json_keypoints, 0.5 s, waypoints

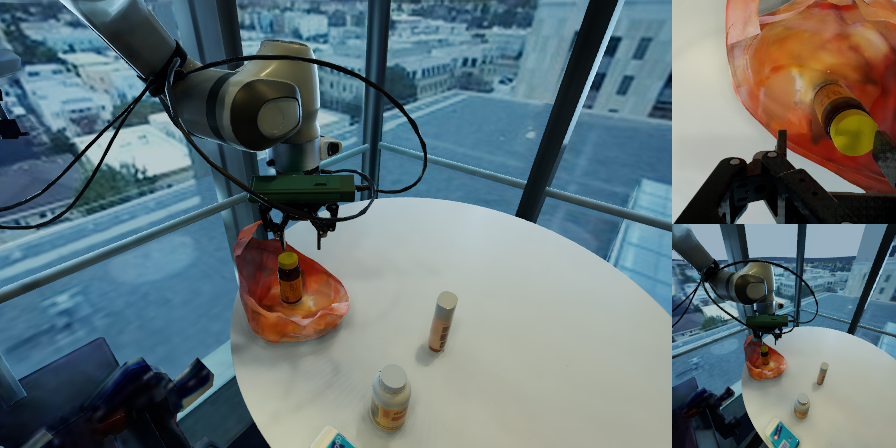R 511 22 145, -1 2 -100, -68 74 2, 65. Camera 160 -364 516, 65 55 -53, 65 -76 0
{"arm": {"points": [512.3, 20.1, 265.2, 540.0, -9.2, 144.4, 482.3, 53.6, 146.0]}}

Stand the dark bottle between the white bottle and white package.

{"arm": {"points": [496.1, 52.2, 265.8, 528.6, 25.1, 145.8, 463.7, 79.8, 145.9]}}
